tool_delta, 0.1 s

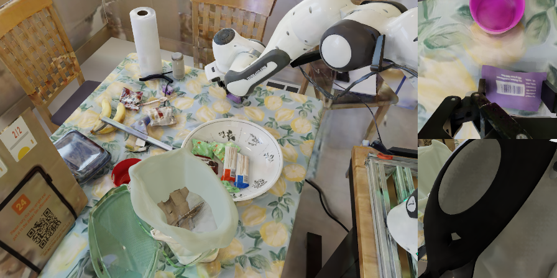R 107 880 975, 18 94 28, 82 1 -57, 66. Camera 902, 0 76 65, 100 0 0

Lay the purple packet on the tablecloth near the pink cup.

R504498507502499500490
